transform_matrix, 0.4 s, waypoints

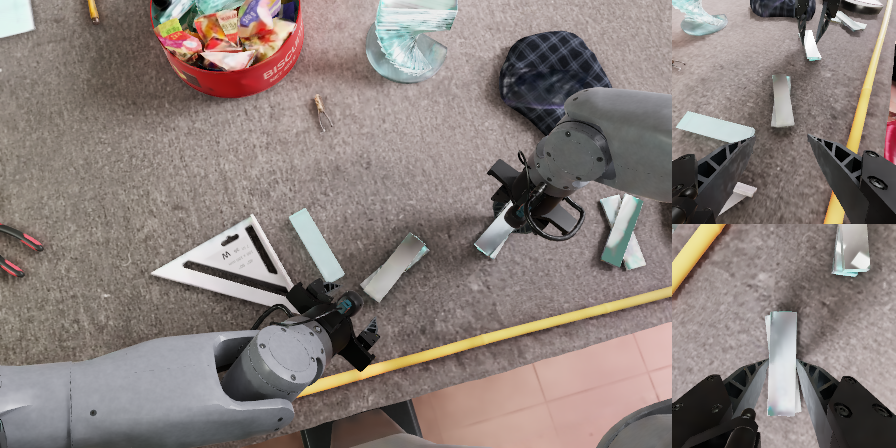R 296 -302 13, -14 22 -97, 84 54 0, 31. L 229 -32 50, 29 -50 -81, -86 -50 0, 64. Camera 148 17 945, 22 -6 -97, -27 -96 0
right matrix: -0.518 0.845 -0.136 0.296 0.815 0.535 0.221 -0.302 0.259 0.003 -0.966 0.013; gripper: 0.031
left matrix: 0.411 -0.864 0.291 0.229 -0.703 -0.503 -0.503 -0.032 0.580 0.002 -0.814 0.050; gripper: 0.064

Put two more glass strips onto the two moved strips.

right matrix: -0.512 0.848 -0.136 0.295 0.819 0.530 0.221 -0.291 0.260 0.002 -0.966 0.035; gripper: 0.000
left matrix: 0.410 -0.864 0.291 0.229 -0.703 -0.503 -0.502 -0.032 0.580 0.001 -0.814 0.049; gripper: 0.065
